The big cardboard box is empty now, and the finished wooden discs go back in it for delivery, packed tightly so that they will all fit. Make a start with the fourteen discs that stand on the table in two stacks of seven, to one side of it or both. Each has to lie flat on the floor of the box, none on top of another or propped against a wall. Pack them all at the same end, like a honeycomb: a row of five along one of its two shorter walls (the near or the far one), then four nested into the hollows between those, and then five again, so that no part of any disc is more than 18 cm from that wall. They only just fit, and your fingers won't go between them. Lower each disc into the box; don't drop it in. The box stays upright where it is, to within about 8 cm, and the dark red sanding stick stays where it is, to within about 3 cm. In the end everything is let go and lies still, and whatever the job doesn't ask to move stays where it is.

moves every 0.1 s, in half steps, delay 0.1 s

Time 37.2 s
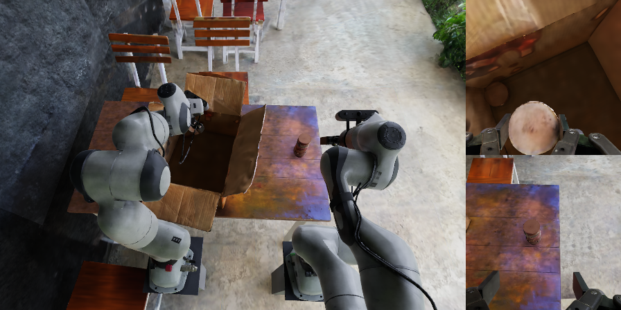C561 R596709384503587550600497499087e574665232 L458761433516596521579500439061e437639317

L565554512500524498490
L571560513502528498490
L556548515502520498490
L556556515502520498490
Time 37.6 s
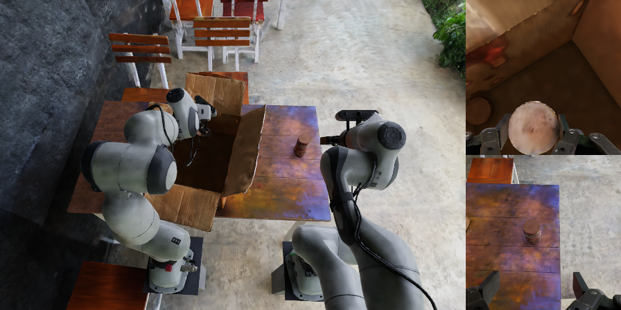C561 R596709384503587550600497499087e574665232 L466769433519596519571500430061e440640323

L557562513500522498490
L561572512500524498490
L549558511500518498490
L547564511502514498490
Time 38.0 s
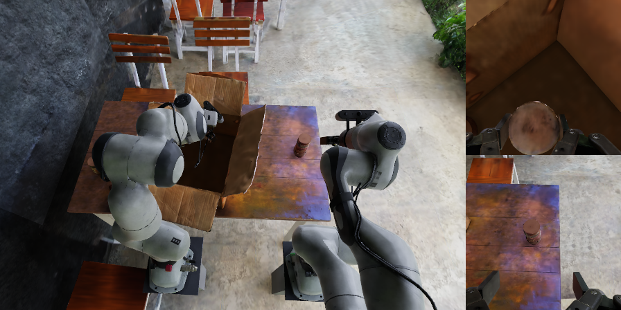C561 R596709384503587550600497499087e574665232 L475779433522596517562499421061e444643330

L547570511502514498490
L547574509502514498490
L539564509500510500490
L528560511
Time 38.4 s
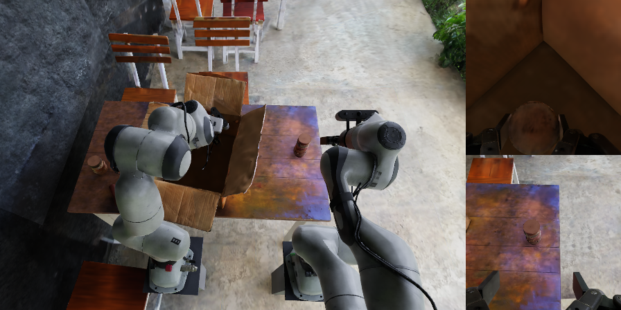C561 R596709384503587550600497499087e574665232 L480788432524596516557500418061e447647336

L520552514
L516546513
L512542512
L510536512
